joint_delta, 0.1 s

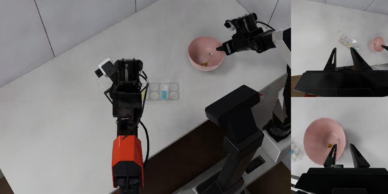R joints -8 98 -42 -5 18 3, 357 -330 69, 62 18 -77, 1 -98 -22, 37. L joints -33 100 -111 59 14 -34, 330 152 279, 65 -16 -75, 1 -98 22, 36. Camera -240 446 1393, 39 -27 -88, -57 -82 0

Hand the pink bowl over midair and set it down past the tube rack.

R461411479606524472501 L500500500500500500501
